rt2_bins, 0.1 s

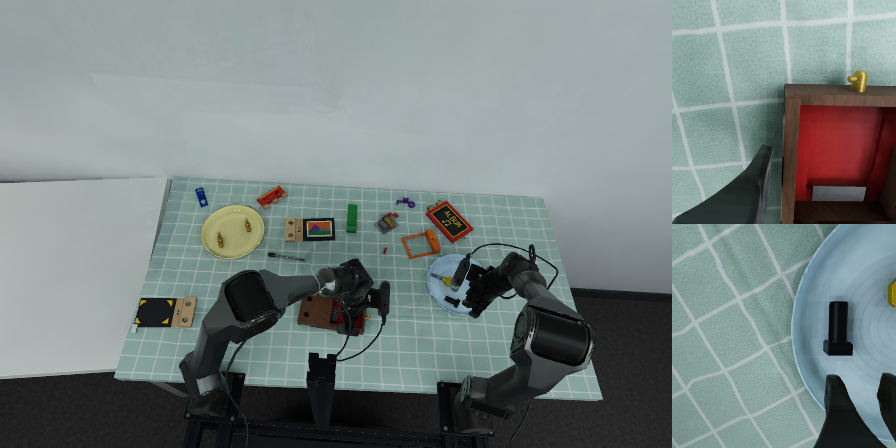R 252 -322 62, 8 16 -98, 89 -46 0, 24. L 204 -17 37, 0 -1 -100, -99 10 0, 100. Camera -141 30 1025, 53 1 -85, 6 -100 3

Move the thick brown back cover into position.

0 128 128 128 128 128 128 195 128 128 126 128 128 128 0
